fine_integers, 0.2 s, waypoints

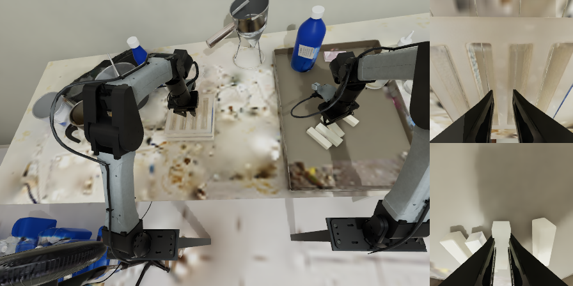R 364 -313 20, -1 0 -100, 38 -93 -1, 21. L 439 179 56, 0 0 -100, -8 -100 0, 32. Camera -2 4 695, 43 12 -90, -4 -99 -15
36433,-31311,2001,-30781,-6001,196,2135,43918,17927,5631,31375,-1240,-62,3161

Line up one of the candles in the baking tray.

36392,-31765,3049,-30408,-7769,84,0,43545,18025,9451,31394,-1263,-187,3234
